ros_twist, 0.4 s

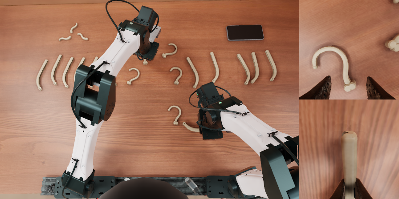R 196 -160 32, -1 6 -100, -100 -8 1, 11. L 495 48 49, 24 -10 -96, -41 -91 -1, 38. Camera 13 11 930, 31 3 -95, 0 -100 -3

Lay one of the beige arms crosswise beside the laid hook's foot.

right_twist: {linear: {x: -0.001, y: 0.000, z: -0.008}, angular: {x: 0.00, y: 0.02, z: -0.06}}
right_gripper: {position: 0.000}
left_twist: {linear: {x: -0.001, y: 0.002, z: -0.010}, angular: {x: 0.01, y: -0.01, z: -0.01}}
left_gripper: {position: 0.039}
